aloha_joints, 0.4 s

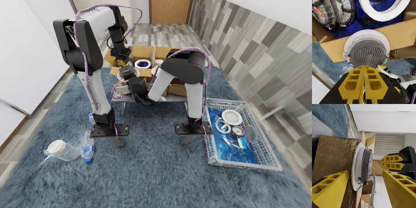R joints 69 108 39 65 42 -90, 263 141 391, 89 45 -6, 2 8 100, 72. L joints -11 104 105 -88 1 6, 334 163 445, 5 -3 -100, -29 -96 1, 0. Camera -248 -3 799, 61 -3 -79, -3 -100 2
[-0.197, 1.817, 1.831, -1.532, 0.014, 0.105, 0.00, 1.202, 1.891, 0.680, 1.135, 0.737, -1.579, 0.77]

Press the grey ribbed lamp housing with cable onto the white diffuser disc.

[-0.204, 1.816, 1.791, -1.490, 0.013, 0.098, 0.00, 1.203, 1.896, 0.663, 1.099, 0.737, -1.560, 0.77]
